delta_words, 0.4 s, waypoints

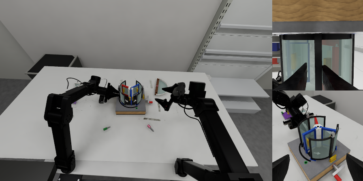R 152 484 380, -76 38 52, 57 1 82, 87. L -107 626 489, 96 27 1, -1 1 100, 23. Camera 739, 3 77 64, 100 -3 0

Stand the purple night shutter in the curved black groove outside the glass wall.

R right 0 tipaway 0 open 1 L left 1 down 1 away 3 tipaway 1 ccw 1 tipleft 1 open 2
